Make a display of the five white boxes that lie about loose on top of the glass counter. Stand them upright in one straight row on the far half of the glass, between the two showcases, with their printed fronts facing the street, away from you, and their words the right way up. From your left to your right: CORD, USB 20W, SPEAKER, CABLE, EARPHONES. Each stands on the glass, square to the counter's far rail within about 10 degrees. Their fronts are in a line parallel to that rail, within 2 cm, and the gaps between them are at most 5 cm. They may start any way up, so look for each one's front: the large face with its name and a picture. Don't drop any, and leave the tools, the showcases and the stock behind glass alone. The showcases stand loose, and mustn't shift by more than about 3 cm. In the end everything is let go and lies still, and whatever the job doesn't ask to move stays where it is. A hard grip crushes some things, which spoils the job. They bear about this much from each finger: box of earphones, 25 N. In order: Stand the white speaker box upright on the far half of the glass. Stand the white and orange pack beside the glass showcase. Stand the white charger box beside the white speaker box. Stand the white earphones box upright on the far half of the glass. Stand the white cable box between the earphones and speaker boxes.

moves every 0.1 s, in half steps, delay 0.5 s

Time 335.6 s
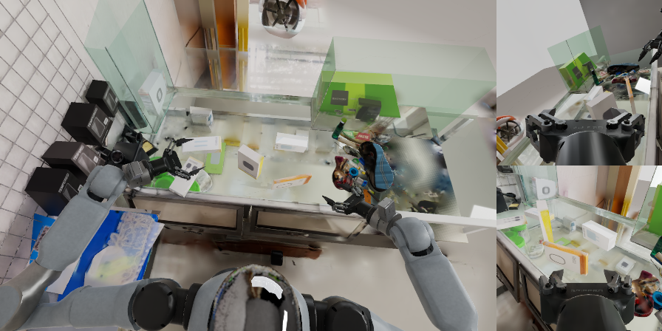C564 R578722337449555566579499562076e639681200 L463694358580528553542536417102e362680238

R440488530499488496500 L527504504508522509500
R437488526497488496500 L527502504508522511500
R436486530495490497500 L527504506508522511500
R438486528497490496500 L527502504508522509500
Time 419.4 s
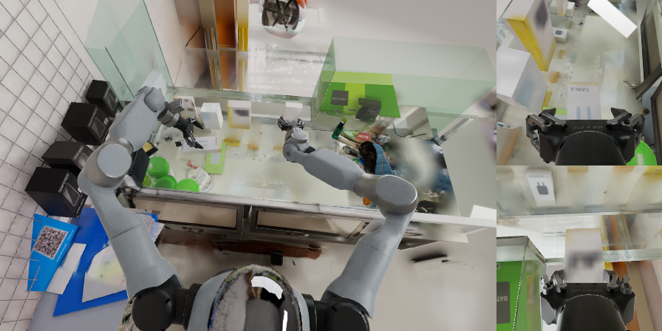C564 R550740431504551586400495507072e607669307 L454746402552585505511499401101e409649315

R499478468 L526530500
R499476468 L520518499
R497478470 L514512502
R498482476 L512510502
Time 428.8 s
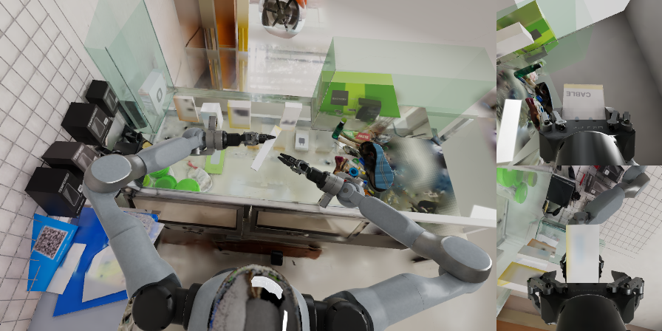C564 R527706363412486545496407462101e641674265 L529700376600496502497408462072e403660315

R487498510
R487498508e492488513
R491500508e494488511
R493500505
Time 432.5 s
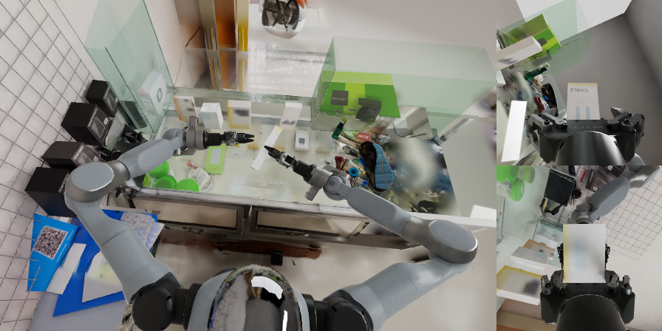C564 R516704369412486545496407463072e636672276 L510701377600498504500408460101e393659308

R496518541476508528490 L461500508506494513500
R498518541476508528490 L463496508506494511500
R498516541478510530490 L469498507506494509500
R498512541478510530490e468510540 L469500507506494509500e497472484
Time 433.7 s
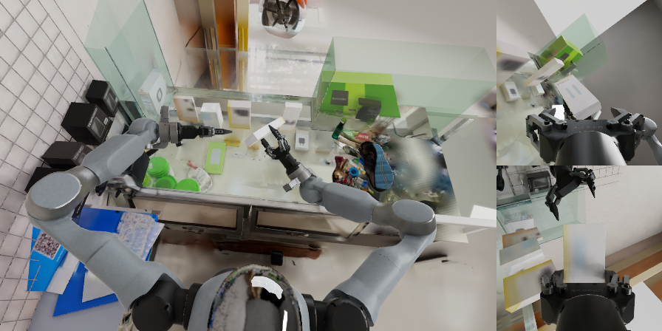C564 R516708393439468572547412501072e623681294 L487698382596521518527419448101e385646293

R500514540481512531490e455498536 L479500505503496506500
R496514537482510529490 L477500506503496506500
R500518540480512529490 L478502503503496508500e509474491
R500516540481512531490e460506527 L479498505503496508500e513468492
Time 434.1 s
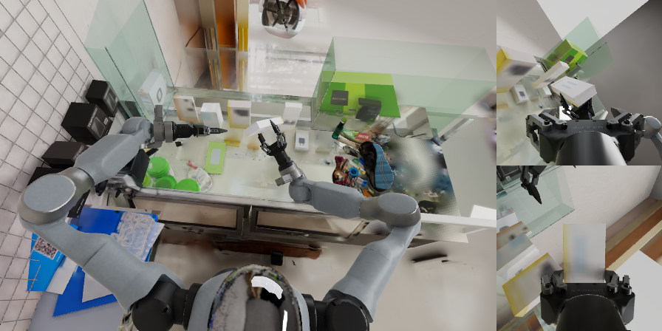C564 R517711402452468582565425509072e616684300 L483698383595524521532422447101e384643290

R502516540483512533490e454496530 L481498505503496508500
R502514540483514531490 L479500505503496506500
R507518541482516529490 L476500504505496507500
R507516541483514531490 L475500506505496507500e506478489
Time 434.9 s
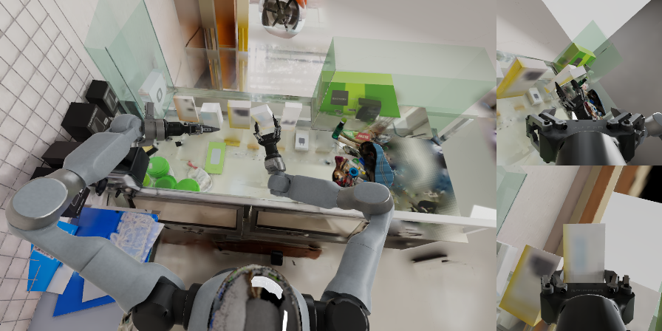C564 R519718419483480596593465509072e601687311 L475697384591531526541428444101e384637286

R506510525493508517490 L494502503e512482500
R502518514496504511490e479492509 L494502503500498502500e517478503
R506526509497504509490e477488510 L494500503
R499520508499502504490 L494500501
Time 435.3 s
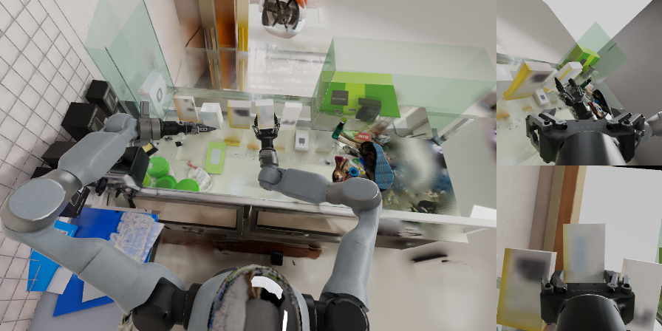C564 R521723428498490599599488501072e593688314 L471696385590534529545431443101e385634284

R503518508498504502490
R503516506498502502490 Le512484502
R500514502 L496500501500498502500e516480501
R502512502 L496502503
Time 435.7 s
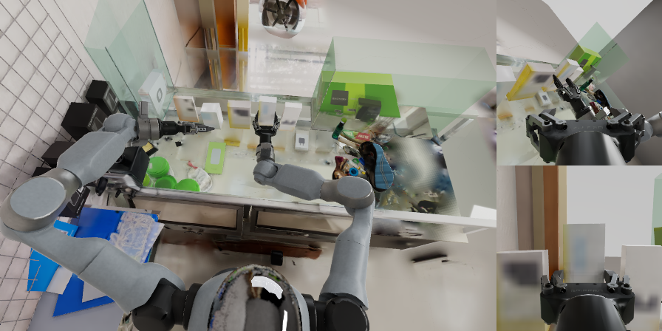C564 R523727432505497600600500495072e589689316 L470696386589535530546432443101e387632284

R502514500e490496504 L496500503
R500514500e488494504
R498510500 L494500501500500502500
R500506502 L496500501e514482502
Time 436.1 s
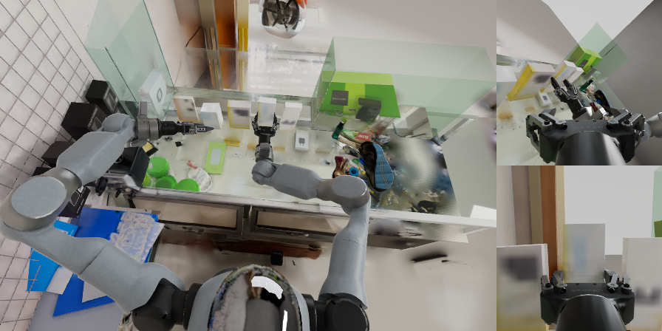C564 R523730433506498600600501494072e586689317 L469696385589534530546432443101e387631284

R502504500 L496498501e514482502
R502504500
L496498503
hold
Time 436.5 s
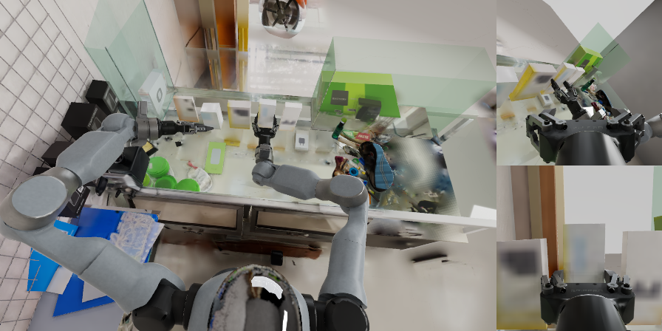C564 R523732433506498600600502494072e585689317 L469696386588535531547432443101e388630284

hold
hold
hold
hold
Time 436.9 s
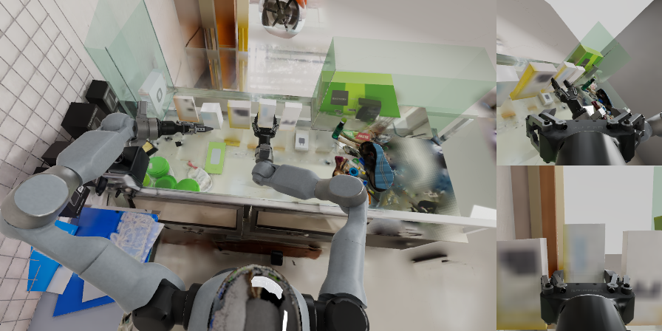C564 R523733434506498600600502494072e585689317 L469697386588536530547432443101e390628285

hold
hold
hold
R500504500500504502490
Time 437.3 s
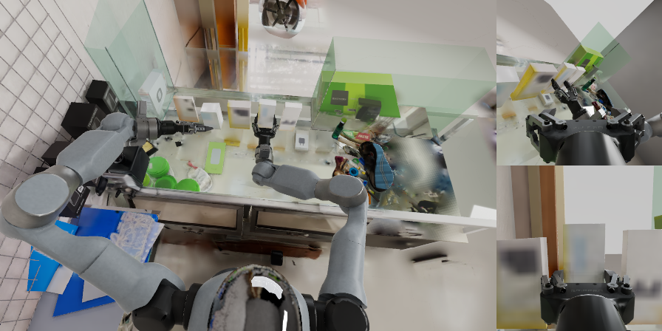C564 R523733433506498600600502494072e584689317 L468696386588536530547433443101e390628285

R502506500500508502490
R498508500
R494506501
R498506500
R494504499
R496506499
R496506499
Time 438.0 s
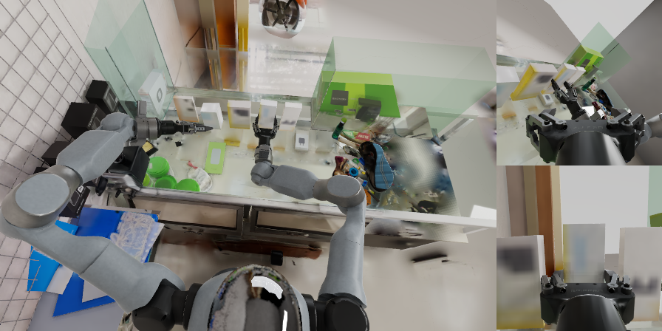C564 R524734433509498600600502491072e583690317 L468696386588536531547433443101e390628285

R496510499
R500500500
hold
hold
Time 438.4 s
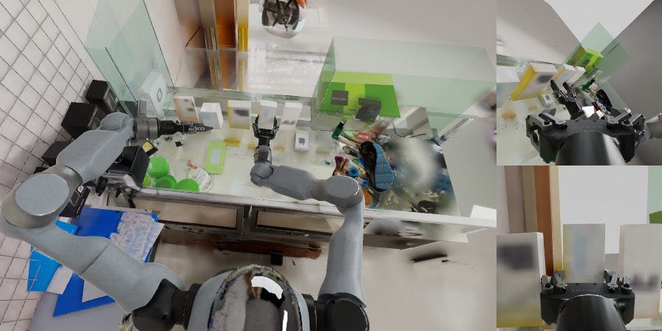C564 R524735434510498599599502490072e582691317 L468696386588536531547433443101e390628285

hold
hold
hold
hold
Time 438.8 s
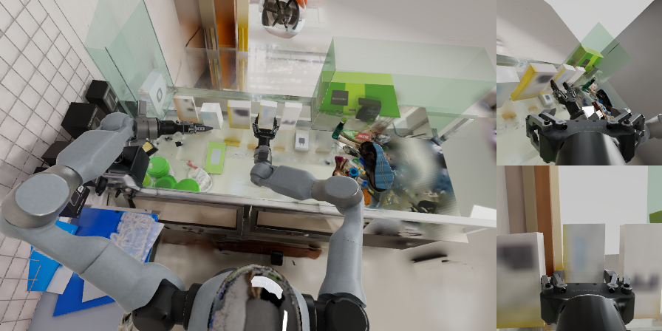C564 R524735434510497599599503490072e582692317 L468696386588536531547433443101e390628285

R500500500502500500517
R500500498502500500517
R500502498500500500515
R498502498500500500505
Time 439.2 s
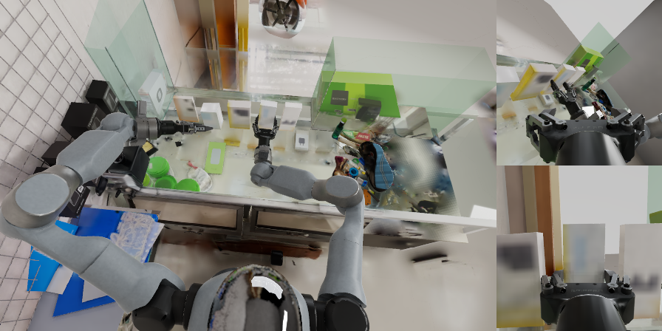C564 R524735434510498600600503490072e583691317 L468696386588536531547433443101e390628285

R496500490
R497500480
R493500455
R494498436
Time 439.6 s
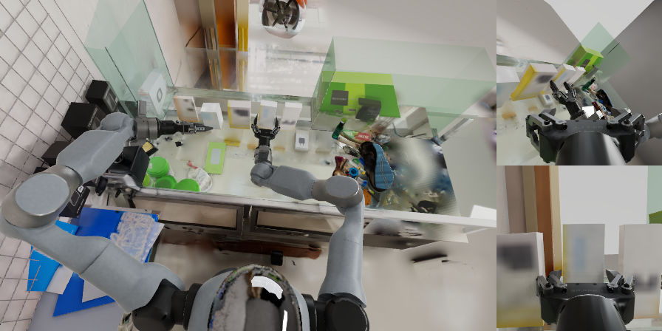C564 R524735434510497599600502490083e583691317 L468696386588536531547433443101e390628285

R489490431
R490482439
R494480464
R495464470e521488495
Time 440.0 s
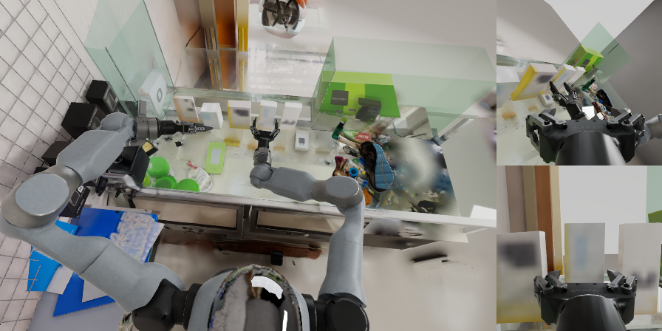C564 R523736432510497599599502490087e583691317 L468696386588536531547433443101e390628285

R499444468e529480491
R498444472
R495456481
R499478492
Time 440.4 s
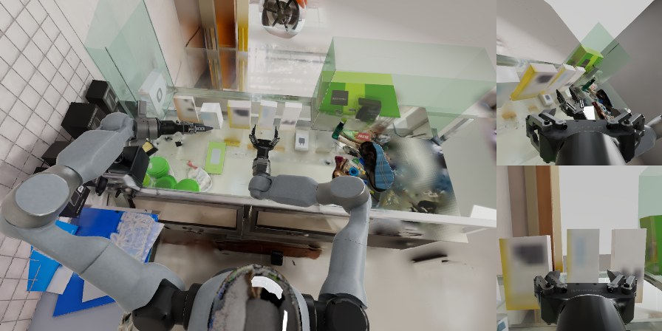C564 R522734419510497599599502490087e587688317 L468696386588536531547433443101e390628285

R500488498
R504496501
R504496501
R502496502
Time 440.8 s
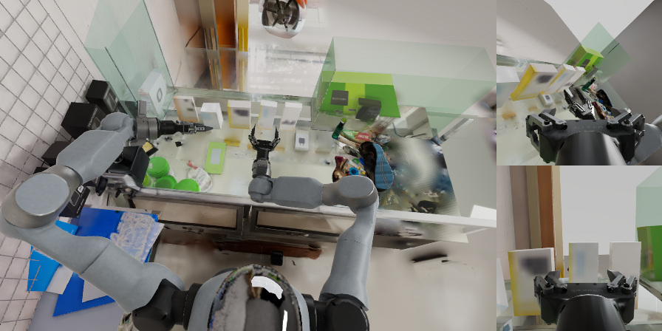C564 R522726413510497599600502490087e590685316 L468696386588536531547433443101e390628285

hold
hold
hold
hold
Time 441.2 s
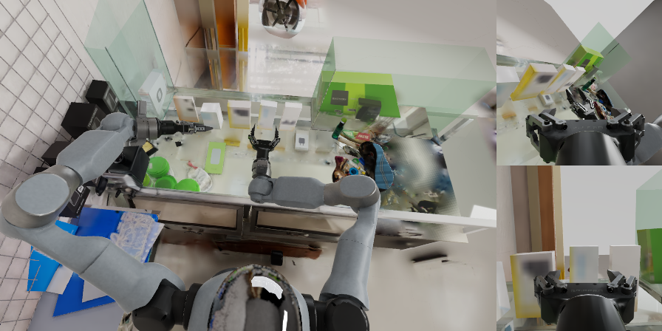C564 R521724412509497600600502491087e591683316 L468696386588536531547433443101e390628285

hold
hold
hold
hold
hold
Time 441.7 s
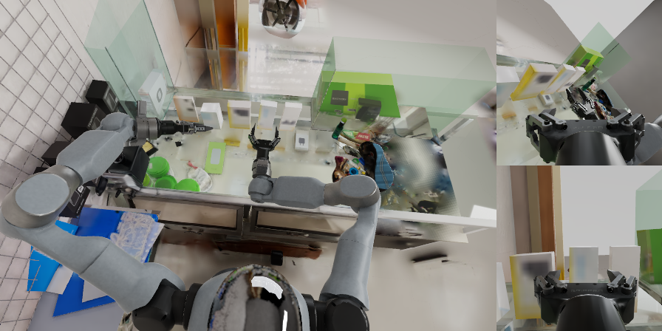C564 R521723412510497600600502490087e591683316 L468696386588536531547433443101e390628285

hold
hold
hold
hold
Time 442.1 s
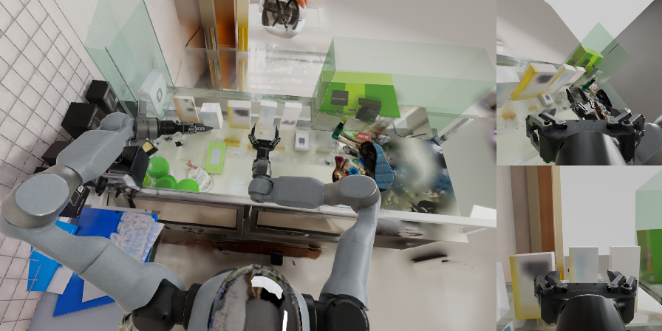C564 R521723412510497599600502490087e591683316 L468696386588536531547433443101e390628285

hold
hold
hold
hold
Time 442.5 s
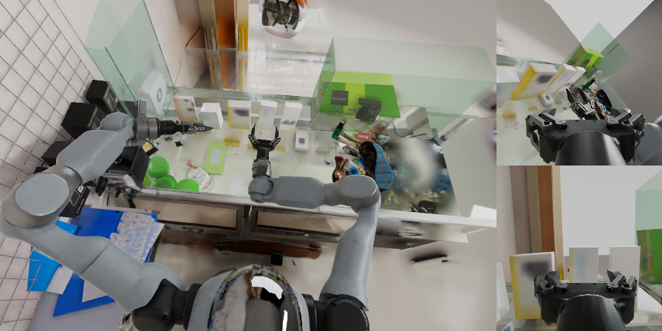C564 R521723412510497599600502490087e591683316 L468696386588536531547433443101e390628285

done
